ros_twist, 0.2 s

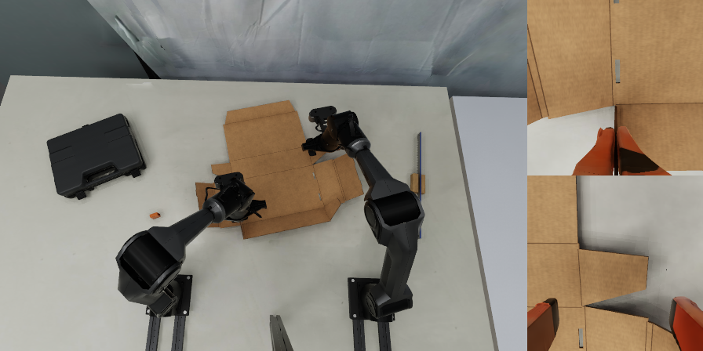R 443 -165 71, 11 2 -99, 22 -97 0, 80. L 215 96 76, -13 -3 -99, 22 -98 0, 2. Camera 60 22 971, 31 0 -95, 2 -100 0

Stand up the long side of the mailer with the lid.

right_twist: {linear: {x: 0.001, y: 0.001, z: -0.010}, angular: {x: 0.00, y: 0.00, z: 0.00}}
right_gripper: {position: 0.081}
left_twist: {linear: {x: 0.000, y: 0.000, z: 0.000}, angular: {x: 0.00, y: 0.00, z: 0.00}}
left_gripper: {position: 0.000}
